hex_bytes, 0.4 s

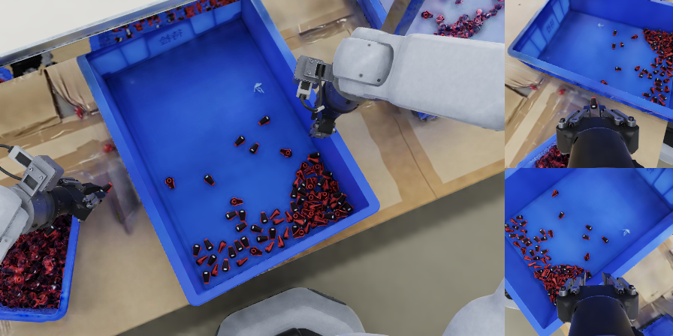R 121 969 345, -16 99 3, 18 0 98, 36. L -291 964 209, 27 91 32, 77 -1 -63, 16. Camera 1132, 0 97 26, 100 0 0

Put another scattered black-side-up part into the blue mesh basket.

8DA749AC67F776C82695334152084886C7D6725FFF
